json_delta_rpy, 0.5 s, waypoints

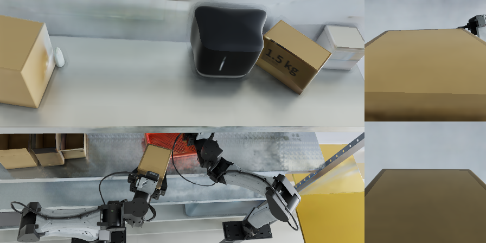R 379 -69 594, 99 14 -3, 14 -99 1, 79. L 158 115 643, 94 -35 -2, -35 -94 -2, 85. Camera -257 200 1647, 51 -17 -84, -9 -98 15

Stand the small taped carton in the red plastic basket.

{"right": {"position": {"x": 3.5, "y": 2.6, "z": 0.0}, "rotation": {"roll": -0.3, "pitch": 0.3, "yaw": 0.3}, "grip": 0.39}, "left": {"rotation": {"roll": -0.4, "pitch": 0.0, "yaw": 0.5}, "grip": 0.45}}
